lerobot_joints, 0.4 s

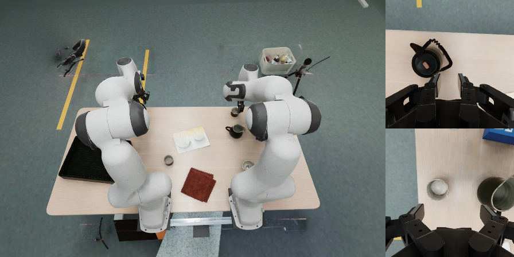R joints -1 11 0 -130 1 141 44, 535 -259 146, 0 1 -100, -100 1 0, 85. L joints 12 12 -3 -122 0 134 -37, 562 336 186, 1 -1 -100, 2 -100 1, 28. Camera -175 28 1186, 48 0 -88, -3 -100 -2
{"right_j1.pos": -1.2, "right_j2.pos": 11.3, "right_j3.pos": 0.0, "right_j4.pos": -129.9, "right_j5.pos": 0.9, "right_j6.pos": 140.7, "right_j7.pos": 43.8, "right_grip.pos": 100, "left_j1.pos": 11.7, "left_j2.pos": 11.9, "left_j3.pos": -3.0, "left_j4.pos": -121.8, "left_j5.pos": -0.1, "left_j6.pos": 133.7, "left_j7.pos": -37.1, "left_grip.pos": 33}

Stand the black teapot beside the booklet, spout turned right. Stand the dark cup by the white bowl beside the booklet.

{"right_j1.pos": -1.6, "right_j2.pos": 24.5, "right_j3.pos": -0.2, "right_j4.pos": -123.0, "right_j5.pos": 0.4, "right_j6.pos": 147.3, "right_j7.pos": 42.7, "right_grip.pos": 100, "left_j1.pos": 8.3, "left_j2.pos": 22.2, "left_j3.pos": 0.9, "left_j4.pos": -115.2, "left_j5.pos": -0.4, "left_j6.pos": 137.2, "left_j7.pos": -68.6, "left_grip.pos": 33}
